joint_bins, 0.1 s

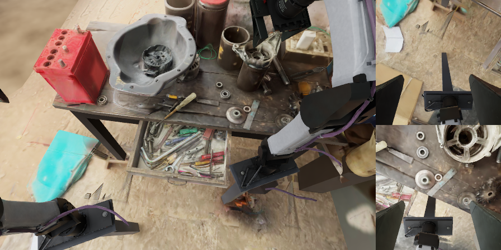R joints -12 86 111 -88 -5 -10, 276 -357 311, 48 1 -88, 2 -100 0, 87. L joints 12 85 111 -88 6 10, 270 373 315, 49 2 -87, 4 -100 0, 87. Camera -115 0 702, 44 -14 -89, -29 -96 0

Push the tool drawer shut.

123 127 123 131 127 129 255 124 121 118 133 127 126 255
